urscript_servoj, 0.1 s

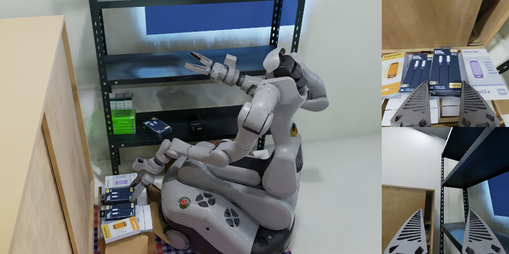R joints -118 -29 -7 -168 7 -6 -20, 415 -130 914, 92 18 34, 19 -98 0, 119. L joints 55 -11 8 -62 -29 28 48, 616 175 267, 53 30 -80, 49 -87 -1, 89. Camera -219 1467 1710, 30 -77 -56, -93 -37 0
servoj([-2.0556, -0.5029, -0.1286, -2.9269, 0.1239, -0.0981, -0.3444]) # right
rq_move(3) # right
servoj([0.9518, -0.1929, 0.1461, -1.0759, -0.4979, 0.4832, 0.8443]) # left
rq_move(67) # left

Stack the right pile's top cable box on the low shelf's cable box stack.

rq_move(1) # right
servoj([0.9677, -0.1957, 0.1454, -1.1451, -0.5058, 0.5311, 0.8740]) # left
rq_move(122) # left
